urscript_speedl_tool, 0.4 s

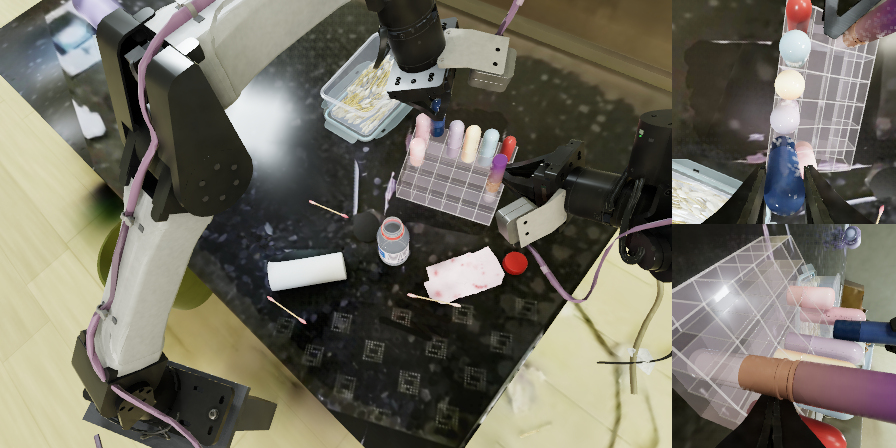R 157 486 310, -69 39 61, -27 -92 28, 0. L 72 414 376, 28 96 -3, -29 5 -96, 19. Camera 554, -14 88 45, 99 15 0

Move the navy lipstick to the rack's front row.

speedl(in_tool([0.000, 0.000, 0.000, 0.00, 0.00, 0.00]), a=5) # right
rq_move(255) # right
speedl(in_tool([-0.001, 0.001, 0.000, 0.00, 0.00, 0.00]), a=5) # left
rq_move(237) # left
